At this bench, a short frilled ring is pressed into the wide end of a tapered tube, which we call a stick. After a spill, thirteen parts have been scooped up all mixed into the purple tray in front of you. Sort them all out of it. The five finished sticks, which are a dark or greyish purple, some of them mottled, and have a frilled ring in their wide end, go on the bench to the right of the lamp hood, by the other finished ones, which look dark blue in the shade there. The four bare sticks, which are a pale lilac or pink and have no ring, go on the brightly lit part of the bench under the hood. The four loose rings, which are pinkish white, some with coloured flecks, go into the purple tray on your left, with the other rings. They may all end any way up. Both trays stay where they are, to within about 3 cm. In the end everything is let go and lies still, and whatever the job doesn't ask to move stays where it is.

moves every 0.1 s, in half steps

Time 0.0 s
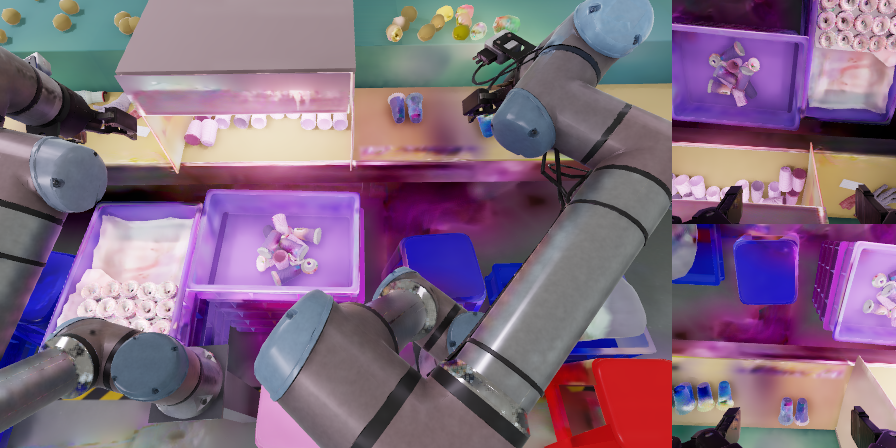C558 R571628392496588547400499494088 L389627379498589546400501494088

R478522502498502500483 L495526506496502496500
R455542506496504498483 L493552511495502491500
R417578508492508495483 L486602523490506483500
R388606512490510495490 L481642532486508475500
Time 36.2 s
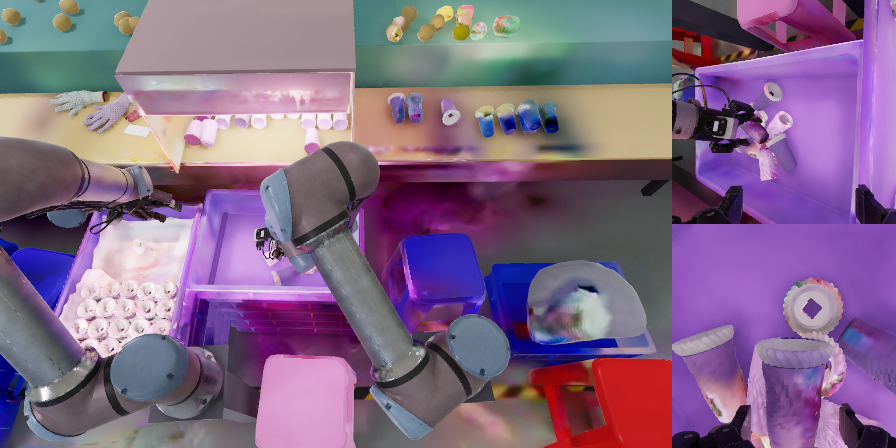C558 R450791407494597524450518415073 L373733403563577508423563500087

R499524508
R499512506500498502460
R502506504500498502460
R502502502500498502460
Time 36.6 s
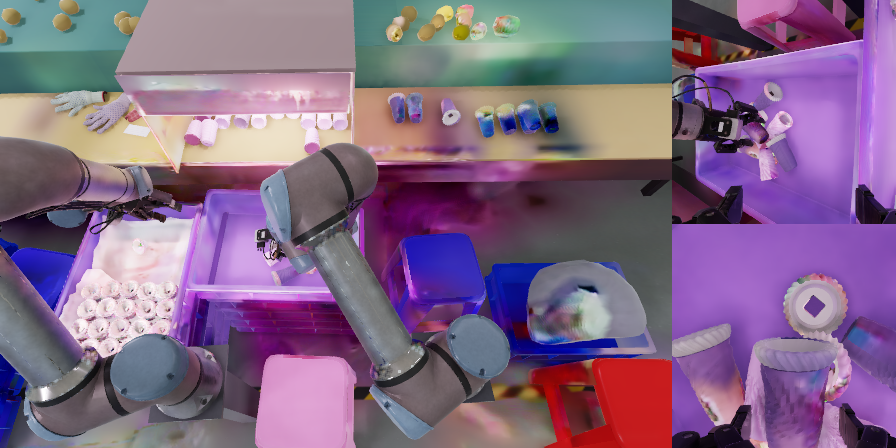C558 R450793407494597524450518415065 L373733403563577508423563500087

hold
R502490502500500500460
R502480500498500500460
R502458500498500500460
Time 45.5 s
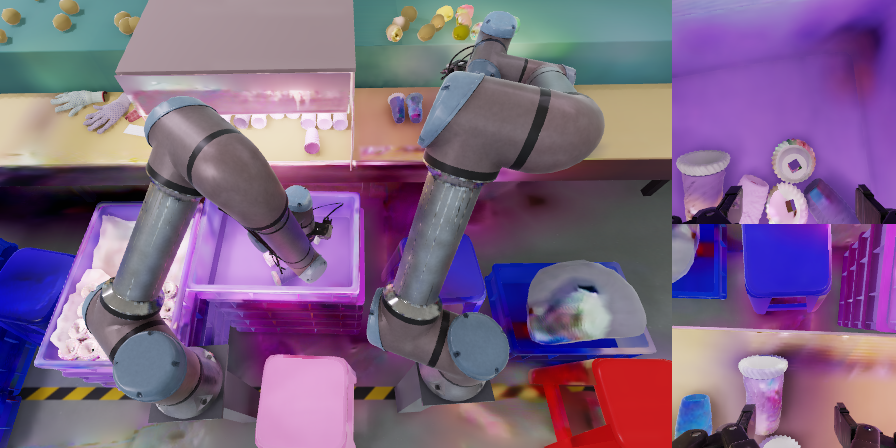C558 R588704469498600509400499497066 L468778393499600499481499402087

R396544408499500528522 L500586498496508500500
R369558381499498536508 L500584498498506500500
R350566363498498542500 L500576498
R337570352498498546500 L500576500
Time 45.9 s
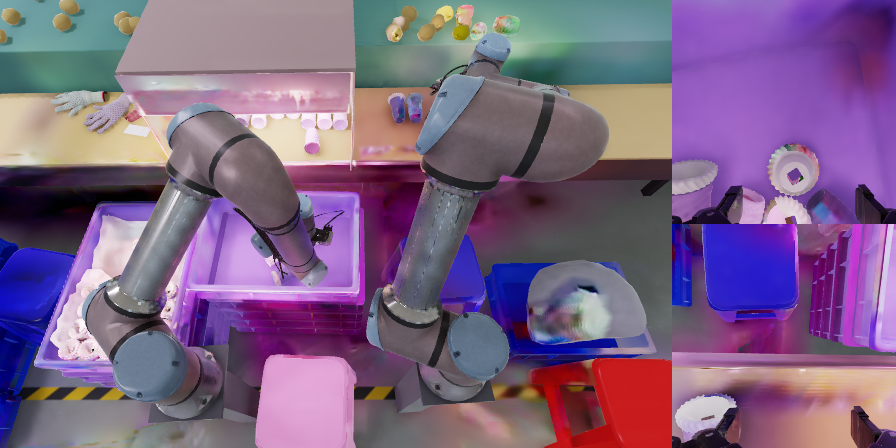C558 R573710456484598509401484497087 L468788393499600498477498403087

R332572347498498546500 L500580500
R328572343497498548500 L502580500
R326572343497498548500 L500578500
R326572341497498548500 L500568498
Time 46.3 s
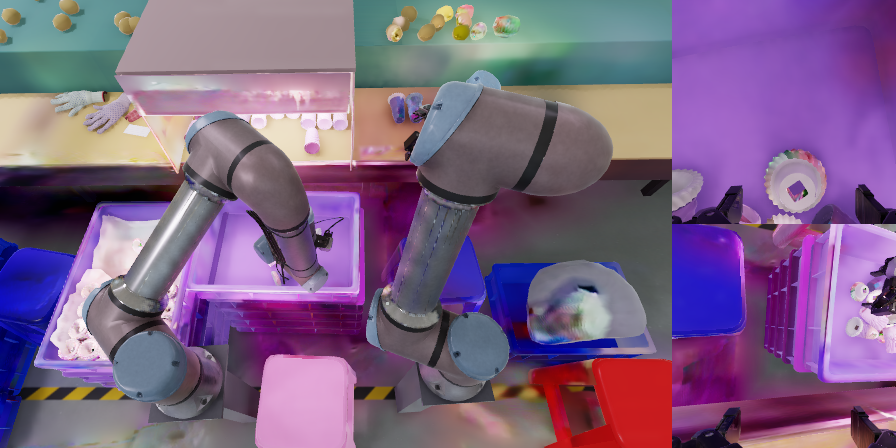C558 R553719437465593507406465496087 L468798393499600498477498403087

R326572341497498548500 L500558498
R332570345497498548500 L502540500
R335568350498498546500 L502526500
R358558370498498540500 L502514500500500500460
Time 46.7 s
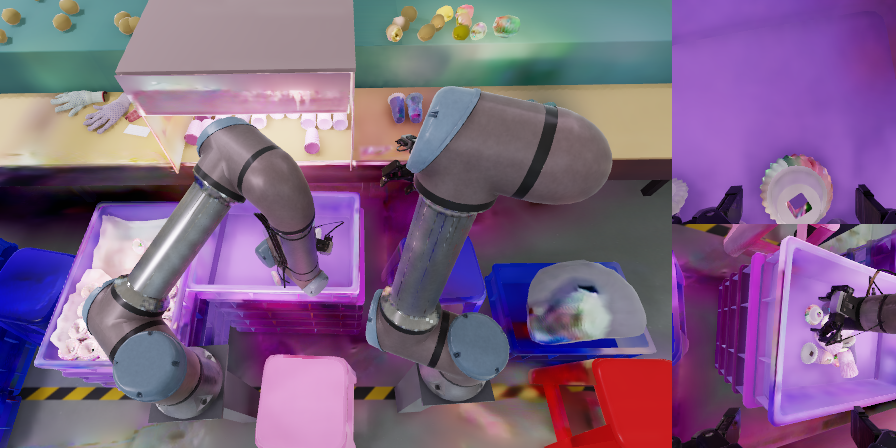C558 R535727421449586506414449496087 L468803392499600498477498403087

R380548388499498534500 L502506500500500500460
R417534422498498524500 L502502500500500500460
R447522449499498514500
R471512471499498508500 L502488500500500500460
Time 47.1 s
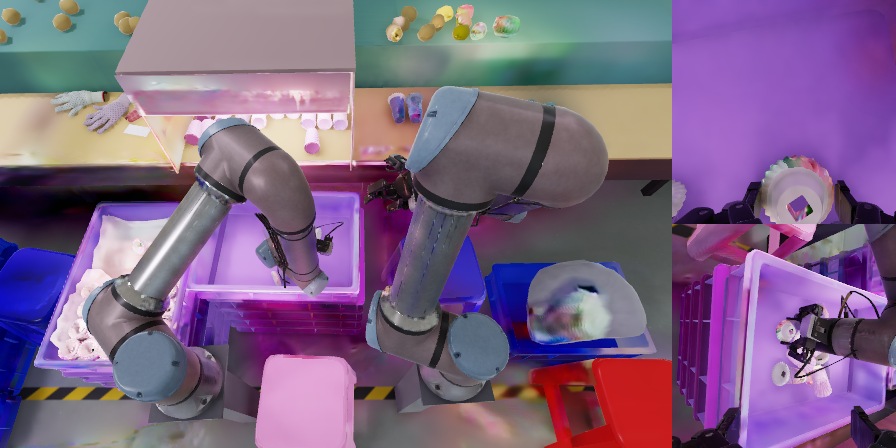C558 R522732409438579505421438496087 L468804392499600498477498403061

R485508487 L502476500500500500460
R493504493 L500452500500500500460
R496504496 L500428500500500500460
R498502498 L494398499500500500460
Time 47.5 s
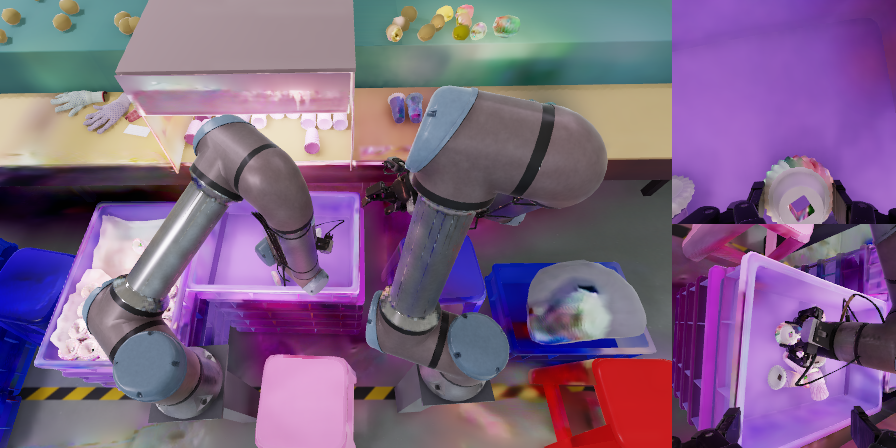C558 R520733407437578505422437495087 L468799393499600498477498403055

L490376499
L476348498
L466326499
L452316497502500500490
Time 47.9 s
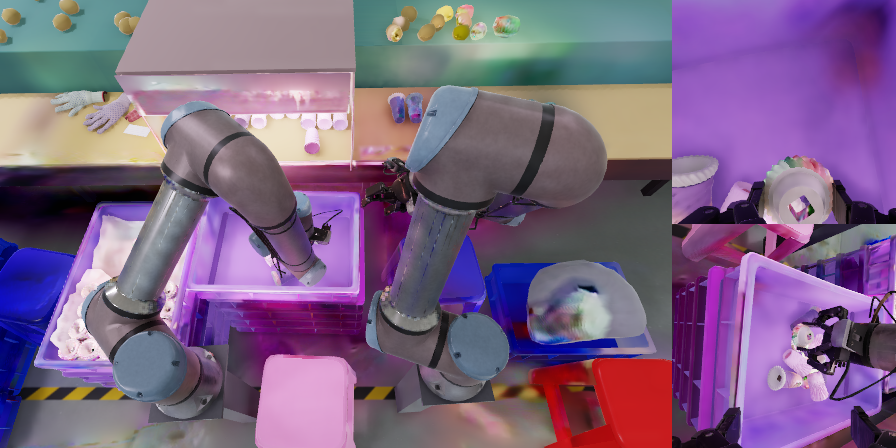C558 R520733407437577505422437495087 L466783393499600498477498403055

L444312497
L446338497
L450364495
L464408497
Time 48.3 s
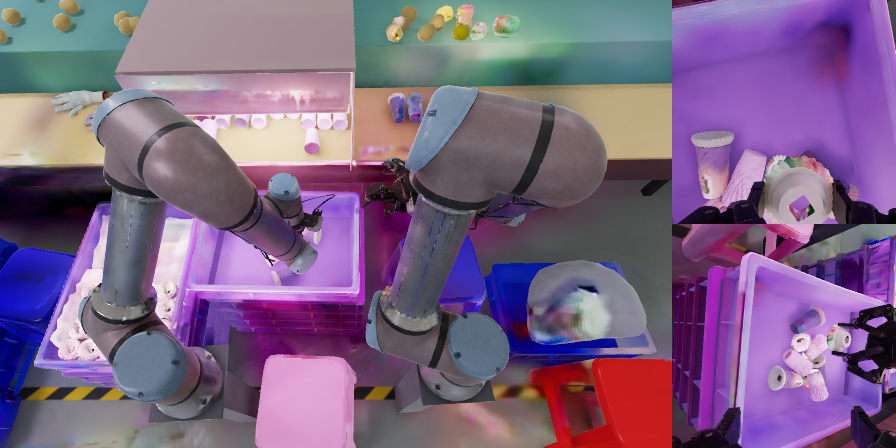C558 R520733407437577505422437495087 L460763392499600499477499403055

L476442498
L486468499
L492484499
L494492499
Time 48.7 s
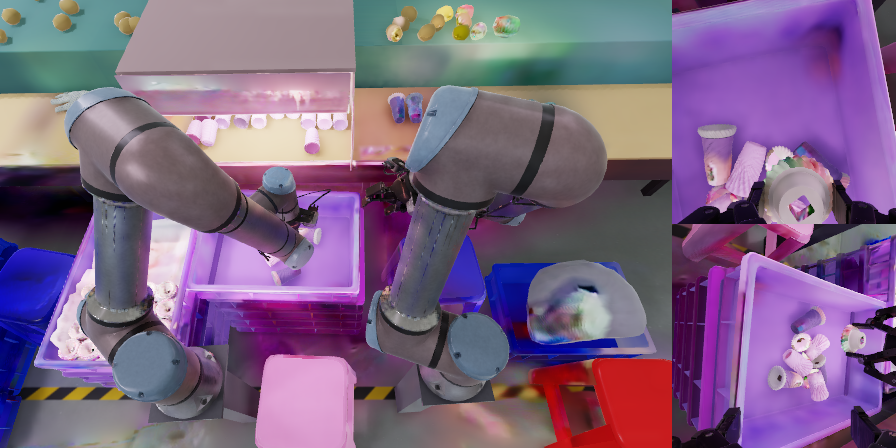C558 R520733407437577505422437495087 L458758392499600499477499403055

L496496500
hold
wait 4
L482500498502504498490
L462498496502508500490
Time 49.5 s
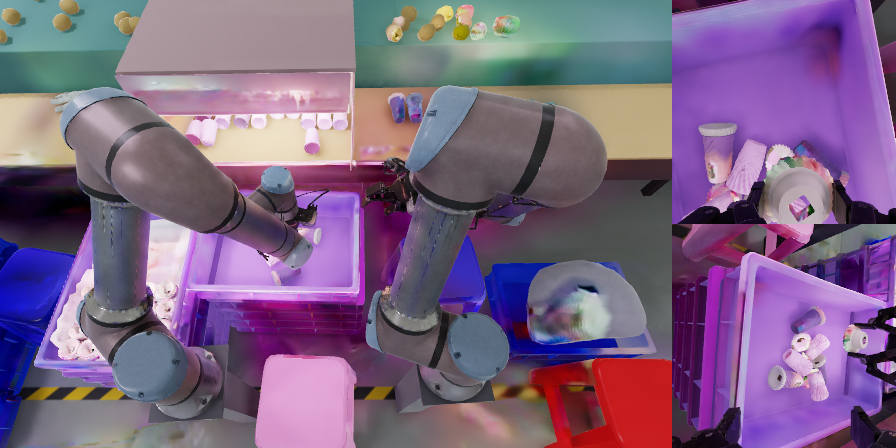C558 R520733407437578505422437495087 L458757392499600499477499403055

L416496494504518500490
L380490493504528500490
L340486493504536502490
L310484492506544503490
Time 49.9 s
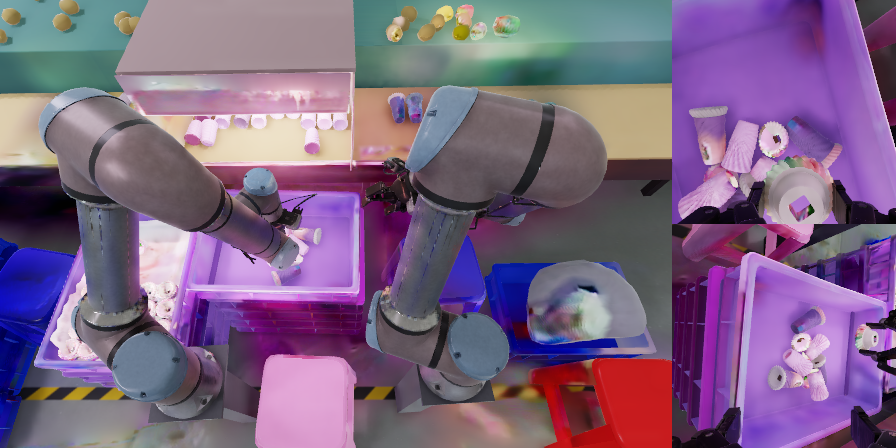C558 R520733407437578505422437495087 L445757392499600501467500406055

L289484496506546503490
L279486499506548505490
L273488505506548505490
L270490508506548505490
